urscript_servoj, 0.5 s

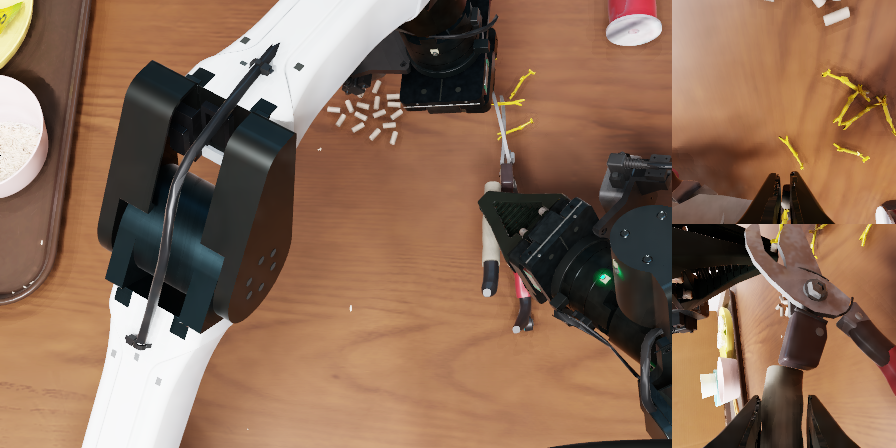R joints 29 99 17 58 -15 76, 308 -36 81, 65 65 -38, -17 -37 -91, 20. L joints -29 139 121 -68 12 -115, 420 -10 68, -1 -21 -98, 100 -6 0, 4. Camera -8 -1 868, 36 11 -93, 6 -99 -10
servoj([0.5091, 1.7242, 0.2955, 1.0151, -0.2678, 1.3197]) # right
rq_move(199) # right
servoj([-0.5042, 2.4214, 2.1141, -1.1860, 0.2059, -2.0146]) # left
rq_move(243) # left

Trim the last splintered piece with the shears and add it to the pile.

servoj([0.4723, 1.8094, 0.2970, 1.0310, -0.2573, 0.9118]) # right
rq_move(255) # right
servoj([-0.5043, 2.4076, 2.0856, -1.1661, 0.2059, -2.0137]) # left
rq_move(253) # left
